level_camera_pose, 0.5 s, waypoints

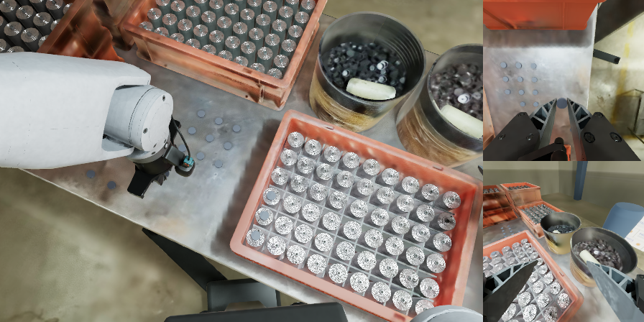R 408 515 180, -34 56 75, 91 -1 42, 78. L -147 640 200, 0 100 0, -39 0 -92, 17. Camera 793, 0 95 33, 100 0 0
R602629295466556575591499542078 L463660300500600500461500408017

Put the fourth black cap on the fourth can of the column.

L505660308500600500460500408010
